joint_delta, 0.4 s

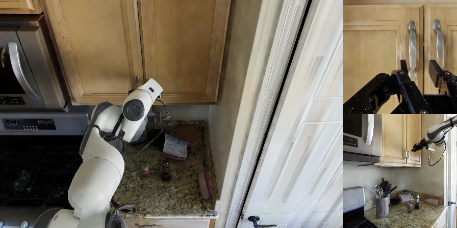R joints 20 -11 -27 -114 19 168 -26, 690 -108 637, 91 0 -41, 0 100 0, 37. Camera -247 -249 1290, 77 3 -64, 4 -100 0

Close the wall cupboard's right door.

R462469535471450496549499
